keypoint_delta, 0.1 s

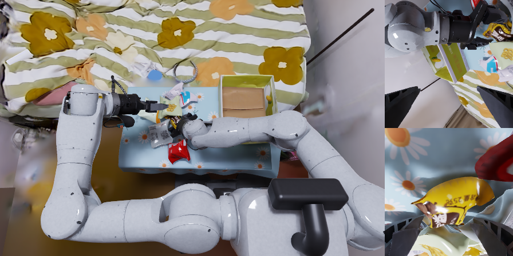R -75 1013 282, -40 82 41, -76 -4 -65, 69. L -121 765 278, 79 58 19, -61 70 38, 78. Camera 1061, 0 97 24, 100 0 0

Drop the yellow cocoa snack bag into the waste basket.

R501505501497500496503500504 L500500500497503502503497499
